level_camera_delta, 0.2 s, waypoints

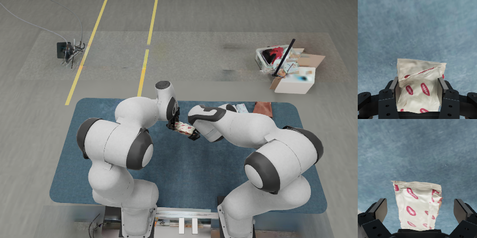R 73 1069 567, -47 87 17, -35 -1 -94, 85. L -21 1073 607, 16 99 -6, 35 1 94, 45. Camera 1233, 0 86 51, 100 0 0

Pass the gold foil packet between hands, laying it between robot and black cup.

R499505502500500500500 L500500500500500500460
